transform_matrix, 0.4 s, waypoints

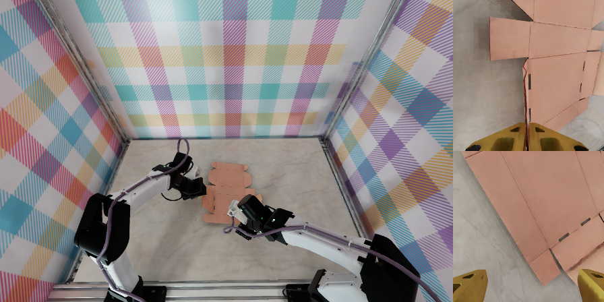R 237 -76 96, 42 28 -87, 83 -51 24, 65. L 350 92 96, 12 -53 -84, 1 -85 53, 1. Camera -56 -8 860, 64 0 -77, -1 -100 -1
right matrix: 0.374 0.828 0.418 0.237 0.816 -0.508 0.277 -0.076 0.441 0.237 -0.865 0.096; gripper: 0.065
left matrix: 0.993 0.014 0.116 0.350 0.074 -0.845 -0.529 0.092 0.090 0.534 -0.841 0.096; gripper: 0.001

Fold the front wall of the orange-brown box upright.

right matrix: 0.074 0.816 0.573 0.247 0.928 -0.267 0.259 -0.040 0.364 0.513 -0.778 0.084; gripper: 0.066
left matrix: 0.991 0.020 0.131 0.343 0.086 -0.847 -0.525 0.093 0.100 0.532 -0.841 0.107; gripper: 0.000
